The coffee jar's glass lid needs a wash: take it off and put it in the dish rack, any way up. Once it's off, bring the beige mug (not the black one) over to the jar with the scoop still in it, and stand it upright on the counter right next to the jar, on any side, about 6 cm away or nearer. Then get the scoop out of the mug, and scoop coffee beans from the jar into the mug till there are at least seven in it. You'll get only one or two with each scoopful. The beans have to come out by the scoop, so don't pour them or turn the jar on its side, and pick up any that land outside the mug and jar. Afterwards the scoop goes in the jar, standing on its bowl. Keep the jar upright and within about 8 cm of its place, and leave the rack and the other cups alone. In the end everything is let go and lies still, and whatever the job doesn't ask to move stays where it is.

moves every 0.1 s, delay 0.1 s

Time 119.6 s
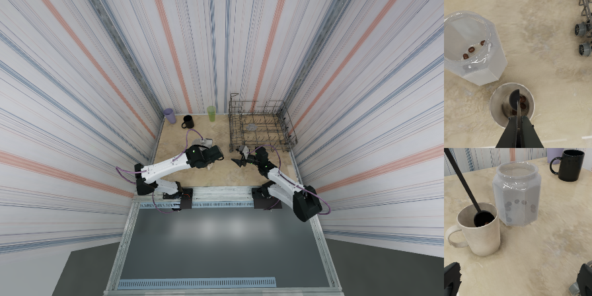C560 R518696348413527542544501590080 L477679343500576565600506493002

L497487495499498511498
L490478495498499505498
L485472495497499500498
L480467496496502496498
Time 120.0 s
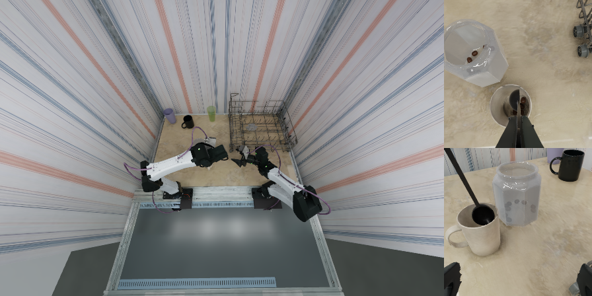C560 R518696348413527542544501590080 L480674342497576565599510493002

L477464497495505492498
L467463505494510487498
L462462510494515484498
L459467519495517484498
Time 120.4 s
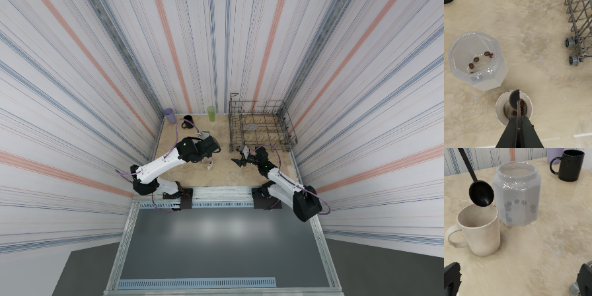C560 R518696348413527542544501590080 L472663345507577564600499491002

L466472524497519484498
L475482534499520489498
L483486541500520493498
L489489544501521495498
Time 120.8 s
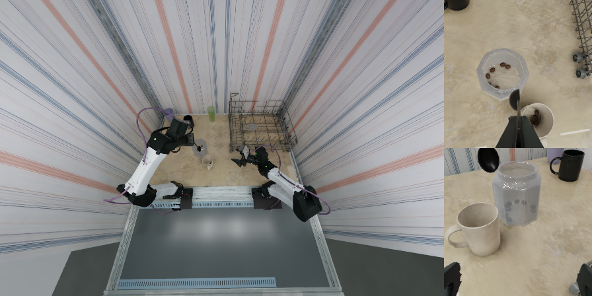C560 R518696348413527542544501590080 L450656357517577561599487490002

L492493548501521496498
L498502538501524497498
L504506528501526497498
L511510517501528498498
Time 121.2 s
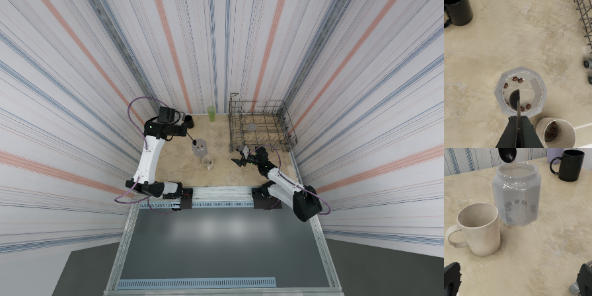C560 R518696348413527542544501590080 L444657370523579557597487480002

L514514513501529498498
L515518511500528498498
L514523510498528498498
L513527509497526498498
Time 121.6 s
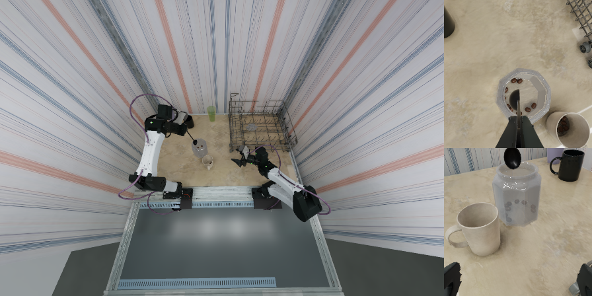C560 R518696348413527542544501590080 L444662374533580551590490458002

L512529508496525498498
L510530504497522497498
L509530501497520496498
L507531497497517495498
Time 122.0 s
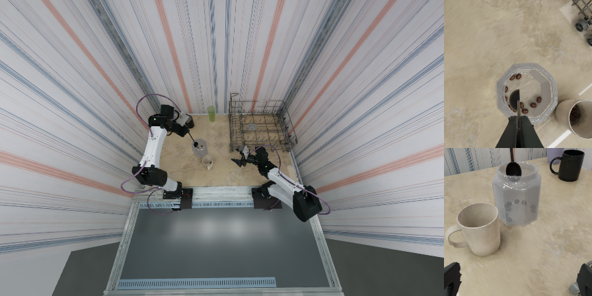C560 R518696348413527542544501590080 L445671376539583541580491441002

L506530497497515494498
L505530496496513494498
L505529495496512494498
L506524495495510494498
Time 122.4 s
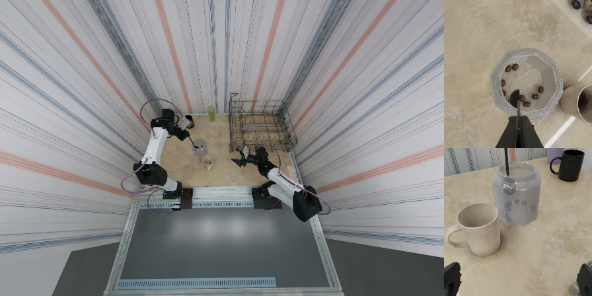C560 R518696348413527542544501590080 L444680375542584533573490432002

L506519495495507493498
L505512497496504494498
L505508497496503494498
L505506497496502494498
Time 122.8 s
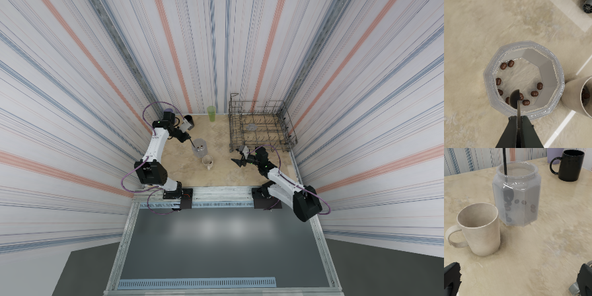C560 R518696348413527542544501590080 L444684374545584530569489428002

L505505497496502494498
L505505497495501494498
L505505497495501494498
L505505497495501494498
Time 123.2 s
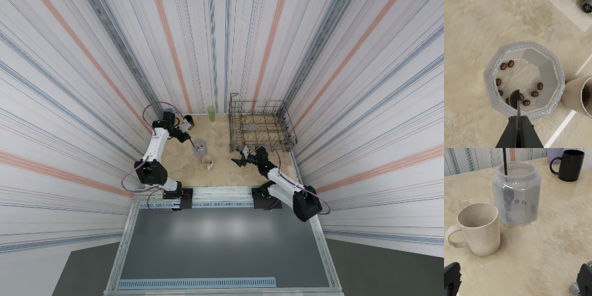C560 R518696348413527542544501590080 L444685374546584530568488428002

L505503496496501496498
L504501496497501497498
L503500496
L502501496
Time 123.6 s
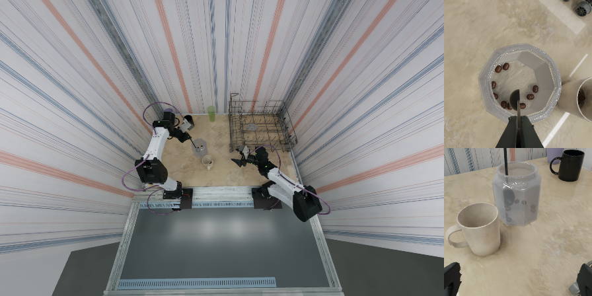C560 R518696348413527542544501590080 L445685375549582528567484428002

L500501497
L500501498
hold
hold
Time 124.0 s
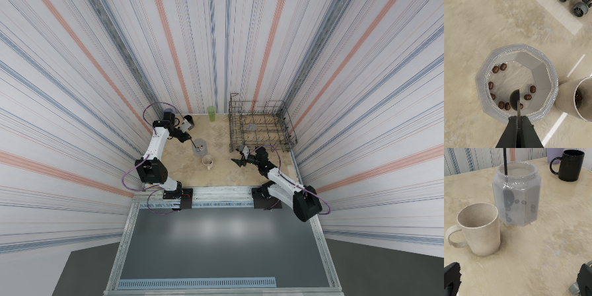C560 R518696348413527542544501590080 L446686374550582527567483428002

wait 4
L501501501
L502503502500501500498
L505507505498502500498
L508511507497503500498
L507512509496502500498
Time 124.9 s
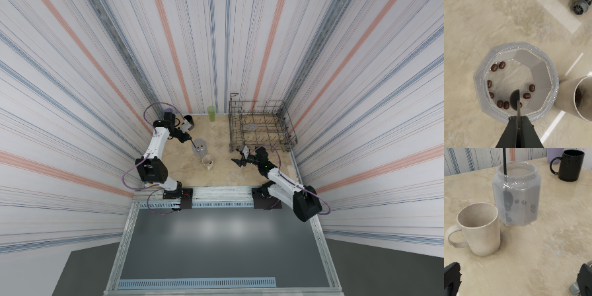C560 R518696348413527542544501590080 L446688374550583524567481428002

L506509510497502500498
L504507510498501501498
L502509509498501502498
L503505505499501503498
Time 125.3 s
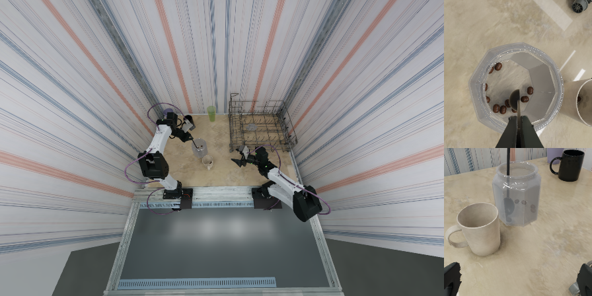C560 R518696348413527542544501590080 L447692377552583519565476428002

L503503501500502503498
L506503498500503503498
L508503496500503503498
L510503494500504503498
